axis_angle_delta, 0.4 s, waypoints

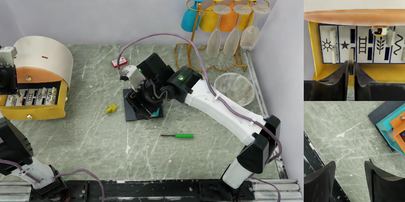R 221 8 240, 19 55 -81, 87 -48 -12, 45. L 320 463 206, 51 2 -86, 3 -100 0, 7. Camera -180 3 960, 52 -4 -85, -2 -100 3

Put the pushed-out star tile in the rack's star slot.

right position: 0.0 0.0 0.0; rotation: 0.26 -0.17 0.95 0.1; gripper: 4.5
left position: 0.0 0.0 -1.7; rotation: -0.31 0.93 -0.20 0.4; gripper: 0.0
